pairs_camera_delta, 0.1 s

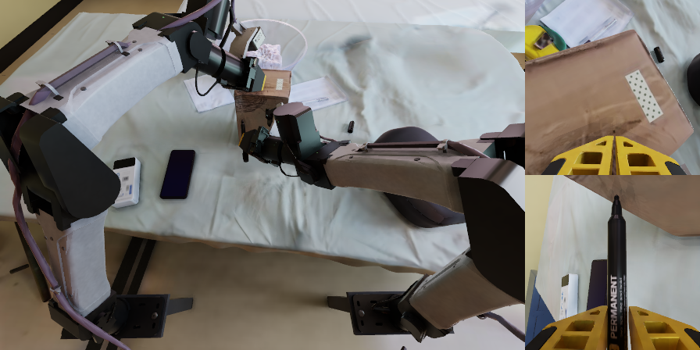R -42 -82 549, -71 -21 67, 61 29 74, 11. L -7 -229 523, 65 -1 76, 72 33 -61, 0. Camera 566, 0 -48 -87

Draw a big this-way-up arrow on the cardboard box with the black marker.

R: position x=+10 y=+19 z=-21 rotation rx=-0.5 ry=+0.1 rz=+0.3 grip=-11 | L: position x=-3 y=+15 z=+26 rotation rx=-3.1 ry=-2.4 rz=+0.6
